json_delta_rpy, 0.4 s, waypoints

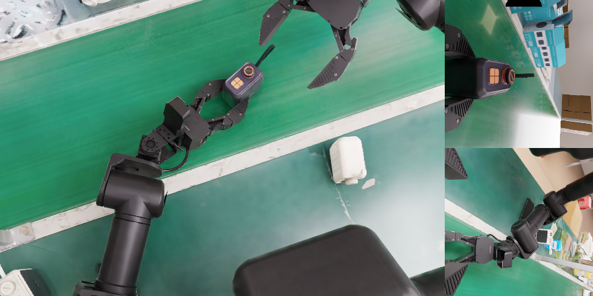R 406 -131 266, -36 73 -58, 89 45 2, 108. L 472 -78 46, 40 -86 -30, -91 -43 0, 54. Camera 150 63 973, 22 -8 -97, -32 -95 0

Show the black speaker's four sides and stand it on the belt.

{"right": {"position": {"x": 0.3, "y": -0.2, "z": -0.7}, "rotation": {"roll": 0.0, "pitch": 0.1, "yaw": -0.1}}, "left": {"position": {"x": 0.0, "y": 0.0, "z": -4.0}, "rotation": {"roll": -0.3, "pitch": -0.2, "yaw": -0.1}, "grip": 0.12}}
